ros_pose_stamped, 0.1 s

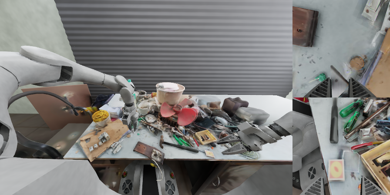R 88 -453 84, 16 55 -82, 96 -27 0, 56. L 230 135 74, 5 -2 -100, 19 98 -1, 27. Base. Camera -235 25 598, 89 1 -46, 2 -100 1
right_pose: {position: {x: 0.0876, y: -0.4533, z: 0.0843}, orientation: {x: -0.761, y: -0.574, z: -0.241, w: 0.182}}
right_gripper: {position: 0.0560}
left_pose: {position: {x: 0.2296, y: 0.1352, z: 0.0744}, orientation: {x: 0.096, y: 0.995, z: -0.006, w: 0.024}}
left_gripper: {position: 0.0269}
base: {forward: 0.0000, left: 0.0000, turn_left: 0.000}

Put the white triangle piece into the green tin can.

right_pose: {position: {x: 0.0878, y: -0.4533, z: 0.0845}, orientation: {x: -0.761, y: -0.574, z: -0.242, w: 0.182}}
left_pose: {position: {x: 0.2632, y: 0.1497, z: 0.1032}, orientation: {x: 0.094, y: 0.995, z: -0.003, w: 0.023}}
left_gripper: {position: 0.0206}
